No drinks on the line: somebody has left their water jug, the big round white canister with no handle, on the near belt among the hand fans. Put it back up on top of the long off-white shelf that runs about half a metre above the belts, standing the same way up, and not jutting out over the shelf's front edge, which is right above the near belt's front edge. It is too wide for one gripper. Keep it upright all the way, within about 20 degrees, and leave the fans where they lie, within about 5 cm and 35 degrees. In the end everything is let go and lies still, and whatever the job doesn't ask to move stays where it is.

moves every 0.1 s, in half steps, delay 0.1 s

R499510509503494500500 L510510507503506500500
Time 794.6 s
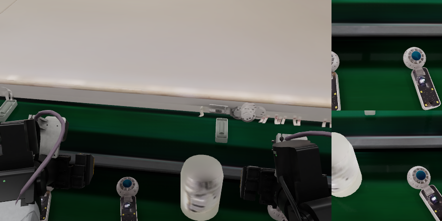C536 R558643388504553585600505492094 L450644398514553584599497486094

R499518516506488499500 L520518514506514499500
R495536528508476499500 L538534526509526497500
R492546533513464499500 L558544533512538496500
R488536521508468499500 L551534521509534497500
R479540520507462497500 L557536520508538496500
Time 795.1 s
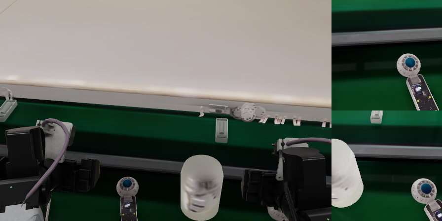C536 R559648394499548588600506498094 L453649402520549585598498479094

R475536529514458500500 L563536529512542496500
R481532521510466500500 L555534519508536496500
R476542520507464500500 L558546518506538495500
R475542532512460501500 L562544526512542494500
R481540523507468500500 L555534519509536494500
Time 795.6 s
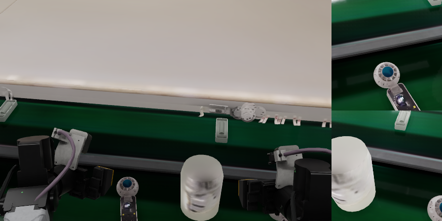C536 R557656401481540590598504519094 L461657409538542583591498459094

R478550521506464502500 L559542514505538493500
R478544528512460504500 L564542520510542492500
R481538521508468503500 L556536514507536493500
R476550520504464505500 L560548512503538492500
R476544524513462506500 L563544517509542491500
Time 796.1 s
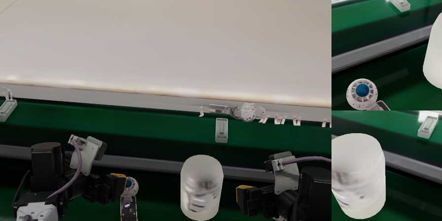C536 R555665407464534587593504537094 L470666414555535575581498442094

R482540519508468506500 L554540513507536493500
R477554516503466507500 L558550508504538491500
R478546524511462508500 L563546515508540489500
R482542519507468507500 L556542510504536491500
R481554513503466509500 L559554507500538490500
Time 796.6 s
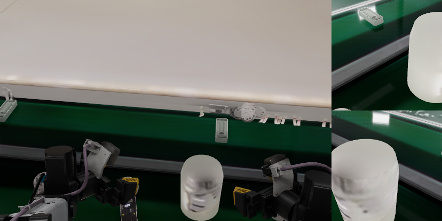C536 R552673415447525581584502554094 L478675421571527565568499427094

R479546520510464510500 L562548512506540487500
R483544517507470507500 L555544509502536490500
R482548519504468508500 L556546510501536488500
R482532529513466509500 L561530521509538487500
R485528531513470509500 L557526523508536486500
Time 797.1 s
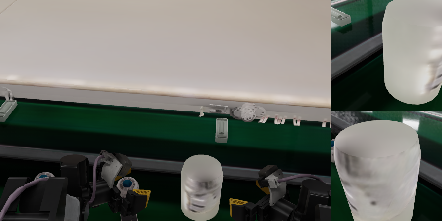C536 R549684419433520572574504567094 L486686424582522552554497416094

R484534530509470511500 L557532520505536486500
R485534531509470511500 L558532521506536485500
R484538533505470513500 L560536522503536485500
R484536526504472512500 L553536515499532487500
R485526521502476511500 L544526511501526488500
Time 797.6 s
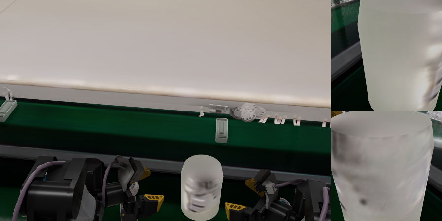C536 R546695426420510559559501581094 L497697430593512535535499406094

R486520517500480510500 L536518511502522490500
R486516512500484510500 L531516507499520492500
R489514512499488509500 L527514507497516493500
R490514510497488508500 L524510504499514494500
R489512509498490506500 L521510505501514496500
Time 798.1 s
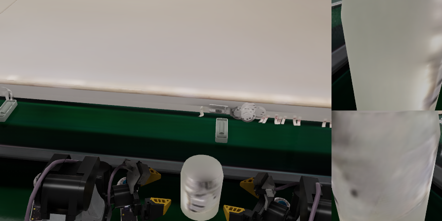C536 R545699429415504552552501585094 L502702432596507526526498404094

R488510511499490504500 L520510507501514496500
R488510511498490506500 L520510507502512494500
R488510511499490504500 L521510505503512495500
R488508506498492503500 L516508501500510497500
R489504505498494503500 L512504501500510497500
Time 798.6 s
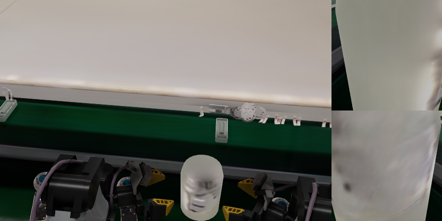C536 R544702431413502549549501587094 L504704433597505523523498403094

R491498503499494502500 L509498501501508498500
R491500503499494502500 L509498501501508498500
R492500504 L509500501501506498500
R492498504 L509500501501506498500
R493500503 L507502500
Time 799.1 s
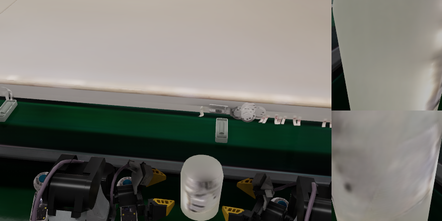C536 R544702431412502548548501588094 L505704433598504521521497402094

R494502501 L506502499
hold
hold
hold
hold
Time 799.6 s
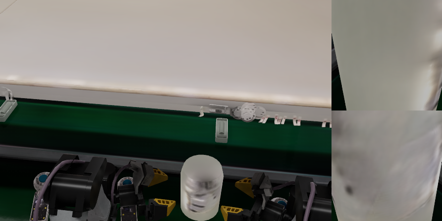C536 R543702431411502546547502588094 L506704433598504519519497402094

hold
R491508506502496504500 L512506501501504498500
R480514511503492507500 L524512500502508494500
R466518513500492507500 L538516502499510494500
R464514514495492507500 L540518501492508497500
R472502512 L530508502494504498500
R481496513 L524500504
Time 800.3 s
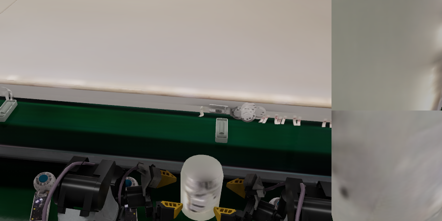C536 R537705433409499541541502591094 L512706433599501513513499401094

R484496513 L519500508
R486496512 L515502510
R488498514 L515502510498494499500
R491500516500506500500 L514504512497492500500
R494500515500506500500 L511504512497492500500
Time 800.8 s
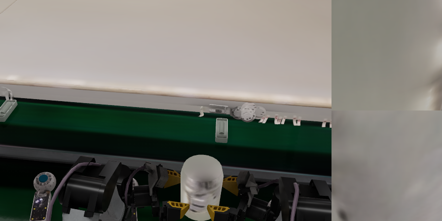C536 R533704434408498539539502592094 L516706433600500510510499400094

R491500513 L512502511497494500500
R490502510 L515502510
R489502509 L513504509
R490502508 L513504506
R492502504503502500485 L509506504497496500485
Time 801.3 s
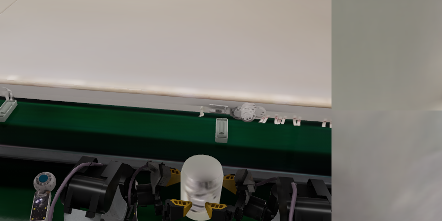C536 R532704436409498541541503591094 L518706435599500512512499401094

R493500503503502500486 L508506503497496500485
R493500503503502500486 L507506500497498500490
R493500503 L507506500497498500490
R493502503 L507506500497498500490
R493500503 L507506497
R493500503 L507506497
R493500503 L507506497
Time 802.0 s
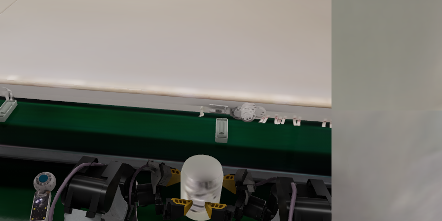C536 R532704437409498541541503591094 L518706435599500513513499401090

R493502503 L507506497
R493500503 L506506499
R495500504 L506506499
R495500504 L506506499
R493500503 L506506499
R493500503 L506506499
R495502504 L506506499
R495500504 L506506499
R493500503 L506504499
R493500503 L506504499
R493496503 L507498500
R491490503 L509490501
R492480501 L510480500
R490470500 L509468497
R490460498 L508458496
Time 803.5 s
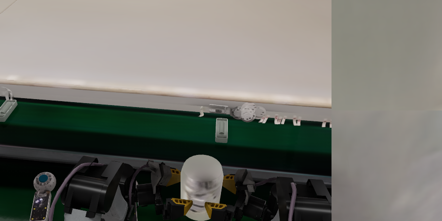C536 R532704437409498541541503591094 L518706435599500513513499401090

R489450495 L509450491
R490448490 L508448489
R488446489506500499490 L509444487
R488446489508498499490 L509446487506502499490
R488448489508496499490 L509446487507504497490
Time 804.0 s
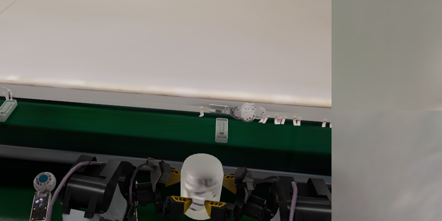C536 R532704437410499543543507590093 L517705435599502515515494401088

R488448489511496498490 L510448485509504497490
R488448489511494498490 L510448485509504497490
R488448489511494498490 L510448485509504497490
R488448489511494498490 L510448485509504497490
R488450489513494499490 L512448486509504497490
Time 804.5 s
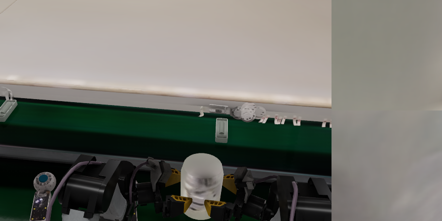C536 R532703437410500544544508589093 L517705435599503515515493401087

R489452492513494499490 L511448488511504498490
R490452493513494499490 L511448488512504496490
R490452493513494499490 L511448488512504496490
R489452495513492499490 L511448488512504496490
R489452495513492499490 L511450488512504496490
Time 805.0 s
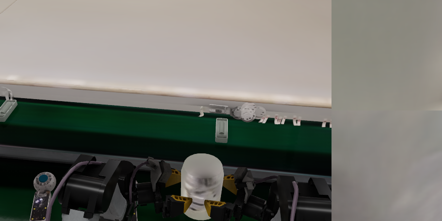C536 R532703437411501545545509589093 L517705435599503515515493401086

R489452495513492499490 L511450488512504496490
R489452495513492499490 L511450488512504496490
R489452495513492499490 L511450488512504496490
R489452495513492499490 L511450488512504496490
R489452495513492499490 L510450490512502496490
R500500500500500500490 L500500500500500500490
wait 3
R498504499503498500490 L500502500503500500514
R497510500506496499490 L500508500506502499508
R497514500507494500490 L502514501508502499506
R500518503507494500490 L499512502509504497500
R500518503504492501490 L499510504507504497500
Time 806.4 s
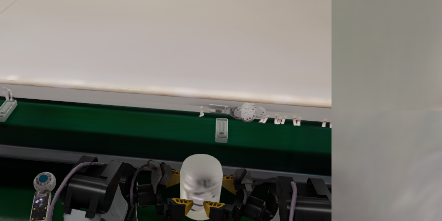C536 R532704437411500545545505589093 L518706435599502515515495401093

R502514504502494501490 L505508503
R500514503 L508506503
R500514503 L508506503
R500514503 L508506503
R500514503 L506506502502500501485
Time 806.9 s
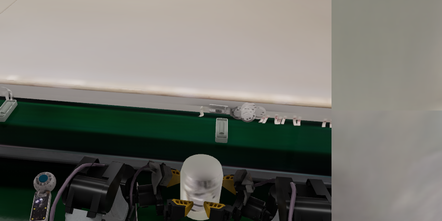C536 R532704437411499545545504589093 L518707435599500514514497401094

R500514503 L506506502500500500485
R500514503 L506504502500500500486
R500512500 L507506500
R500512500 L507506500
R500512500 L507504500
R500512500 L507506500
R500512500 L507504500
R500512500 L507504500
R500512500 L507504500
R500512500 L507504500
R500512500 L507504500
R500512500 L507504500
R500512500 L507504500
R500512500 L507506500
R500512500 L507504500
R500512500 L507504500
R500512500 L507504500
R496506502 L506500502
R492500504 L508496503
R492490501 L509486501
R493480500 L507476500
R491466496 L506460495
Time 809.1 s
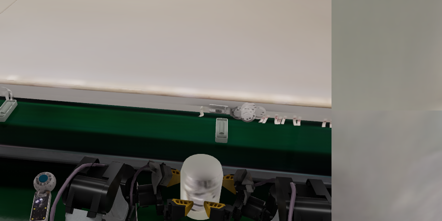C536 R532704437410498544544503590093 L518707436599500514514497401094

R491452491 L506446492
R490436483 L505430482
R487420474506494499490 L504416473
R486406468510494500490 L503402468511500498490
R485396465514494500490 L502392465516500499490
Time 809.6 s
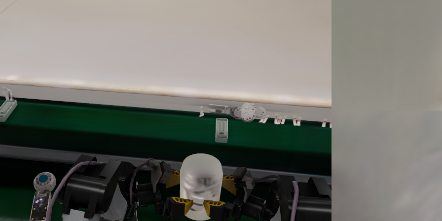C536 R531702435411501545545510589093 L518704434599503514515490402093

R484398460514494500490 L501392460517500497490
R484404457514494498490 L501398457517500497490
R483412451513494499490 L500408451514500498490
R482416449513494499490 L499412448514500498490
R482420446513494499490 L499416446514500498490
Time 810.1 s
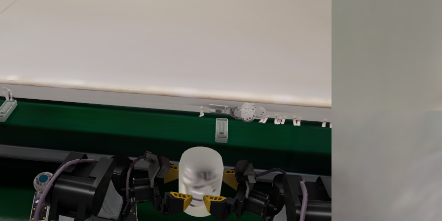C536 R530690428410501544544510589093 L516693427599503515515490402093

R480422445513494499490 L498418443514500498490
R480426442513494499490 L498420443514500498490
R480430442513492499490 L500424441514500498490
R481432440513492499490 L500426441514500498490
R479434439513492499490 L499428438514500498490
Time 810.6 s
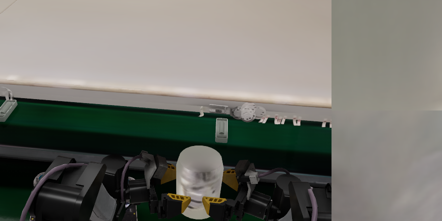C536 R528681419410501544543509590093 L514684417599503516516491402093

R479434436513492499490 L499430436514500498490
R477434438513492499490 L499430436514500498490
R480440442513494499490 L500434441514500498490
R480444445513494499490 L502440445514500498490
R480452452511494498490 L503448451512500496490
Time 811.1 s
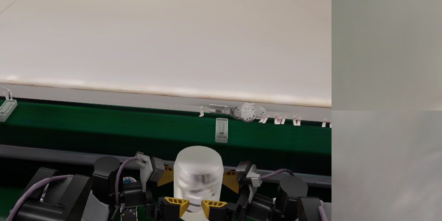C536 R526674410410500543543509590093 L513677408599503517517492402093

R481458457510494500490 L504452456512500496490
R482462463510494500490 L504458463511500498490
R483468469508494499490 L506462467511500498490
R484472474510494500490 L507466473511500498490
R485476480510494500490 L508470479512500496490
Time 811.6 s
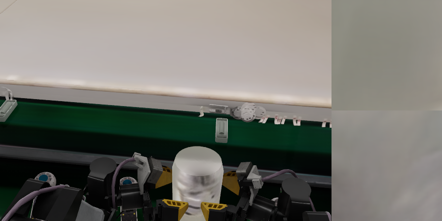C536 R526670405410500543543508590093 L512672403599503517517492402093

R485480482510494500490 L508474481511500498490
R485480482510494500490 L508474481511502498490
R485478482510494500490 L510474482512502496490
R485478482510494500490 L510472482511502498490
R485478482510494500490 L508474481511502498490
R485478482510494500490 L510472482512502496490
R485478482510494500490 L510472482512502496490
R485478482510494500490 L508472481512502496490
R485478482510494500490 L508474481512502496490
R485478482510494500490 L510474482511502498490
R485478482510494500490 L510474482511502498490
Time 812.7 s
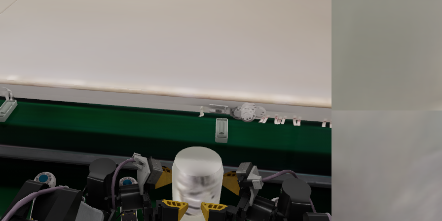C536 R525669404410500543543508590093 L512672402598503517518492402092

R485478482510494500490 L510472482512502496490
R485474480510492500490 L508470479512502496490
R484472474510492500490 L507466473511502498490
R482466466510492500490 L505462465511502498490
R481460457510492500490 L505456457514502498490
R479456449511492498490 L504452449514502498490
R477454445511492498490 L502450445514500498490
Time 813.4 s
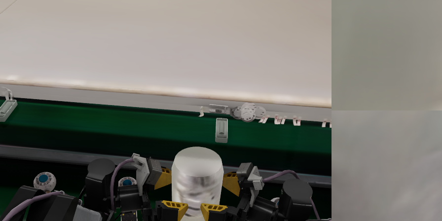C536 R525667402410500543543509590093 L511670400598503518518491402092

R477450438513492499490 L500446437514500498490
R475448434513492499490 L501444432514500498490
R475448431510492500490 L500442430514502498490
R475448431510492500490 L500442430514502498490
R475448431510492500490 L502444431514502498490
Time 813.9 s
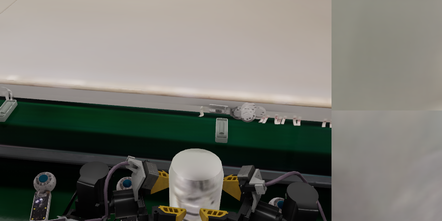C536 R524661393409500542542508590093 L510664391598504519519491402092

R475448431510490500490 L501444432515502496490
R474448436510490500490 L501442435512502496490
R473446437510490500490 L503442436512502496490
R475442441510490500490 L502436441512502496490
R476432444512490501490 L504428445515502496490
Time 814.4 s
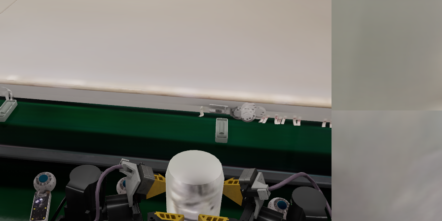C536 R522653382410501543543508590093 L508656380598504520520491402091

R475420448514488500490 L505414450518504495490
R475404451517488500490 L506398453521504495490
R475396456519488501490 L506388453523506492490
R476400457517486500490 L506388456523506492490
R476406461514486500490 L509394460522508493490
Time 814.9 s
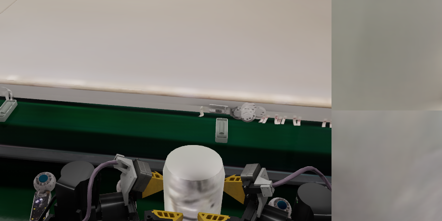C536 R521642375410501544544509590093 L506645373597505522523490403090

R476408464512486501490 L507396461519508494490
R476408468512486501490 L508396467519508494490
R476410471512484501490 L508396467519510494490
R477410474510484500490 L511400471518510495490
R478416475507484500490 L512406476515510496490
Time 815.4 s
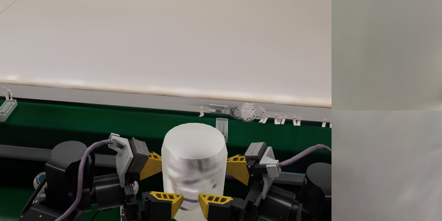C536 R520628373411500545545506589092 L506631370597503524524492403090

R479422481506484499490 L511412481514510498490
R478426482504482501490 L511416484511510498490
R478426482504482501490 L511418484511510498490
R478428482503482500490 L511420484511510498490
R478430482503482500490 L511420484511510498490
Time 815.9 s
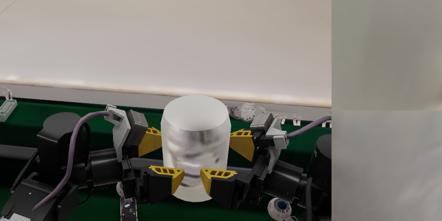C536 R520611372411498545545504589092 L506614370597502524524494403090

R478430482503482500490 L511420484511510498490
R480432483503482500490 L511422484511510498490
R480432483503484500490 L512424486511510498490
R479434485503484500490 L512424486511510498490
R479434485501484498490 L512424486509510497490
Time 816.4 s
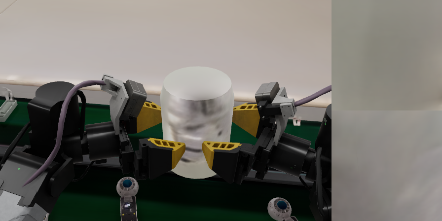C536 R520597372411498545545503589092 L506600369597502524524494403090

R480436486501484498490 L512426489508510499490
R481438489500482500490 L512428489508510499490
R480440493500482500490 L513430495508510499490
R481440496500482500490 L514432498508510499490
R482444505498482499490 L514434505507510500490
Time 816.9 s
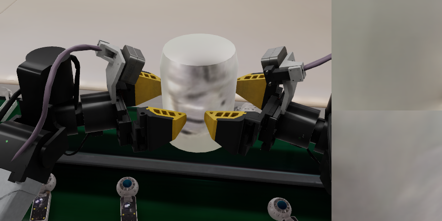C536 R520582371411497545545502589092 L506585369597501524524495403090

R482448512498482499490 L515438513506510499490
R483458527496482499490 L518446527506512499490
R487466540496484499490 L520456538504512501490
R489484551494484498490 L522474552502512501490
R490498556494482498490 L523488558502512501490
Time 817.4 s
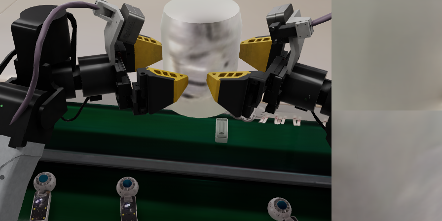C536 R520569376411496545545500589092 L506572374597500524524497403089

R490510559494482498490 L522498559502512501490
R489516558494482498490 L522504556502512501490
R488516555494482498490 L518502547506512499490
R485508536498476499490 L518494534508514499485
R481496516506472499490 L516486519511516498486
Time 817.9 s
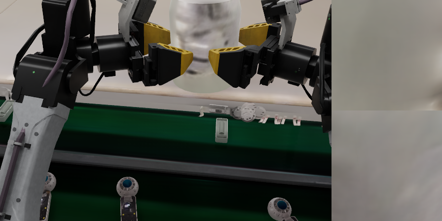C536 R524572397413500549549506587092 L509576394596504527527491404085

R481490506507472500490 L515480510517518497488
R479492505507470500490 L513482509517518497488
R482494509507470500490 L515484513515520496488
R483500510507470500490 L517490514514520498490
R482502505507470500490 L514494508514520498490
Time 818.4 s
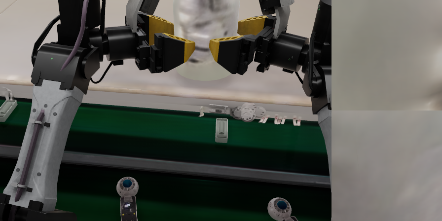C536 R525575411413500550550506587092 L511578408596504528528491404084

R479496485506470499490 L511488488514520498490
R476496471508470499490 L510486475514520498490
R477494462510472500490 L508486467517520497490
R479498461510472500490 L508488467517522497490
R479502456503472500490 L510494461511522498490
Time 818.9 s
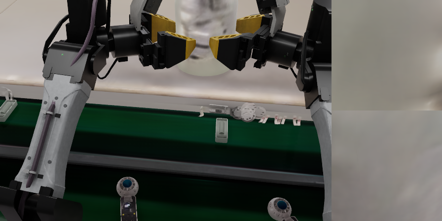C536 R526577418413499549549505587092 L511581416596503529529493405084

R478500448504472498490 L508492454511522498490
R478504448502472497490 L509496452508520499490
R477510450501472498490 L508502454508520499490
R477512452501472498490 L508504457506520499490
R477516452498472499490 L508508457504520501490
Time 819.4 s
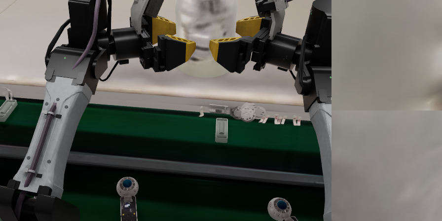C536 R526579420413498549549503587092 L512582417596502528528495404084

R478520455496472499490 L509512460503520500490
R478520455494472498490 L509512460500520500490
R478518458491472499490 L509510462497520500490
R477518460491472499490 L509510462496520502490
R477518460491472499490 L509510462496520502490
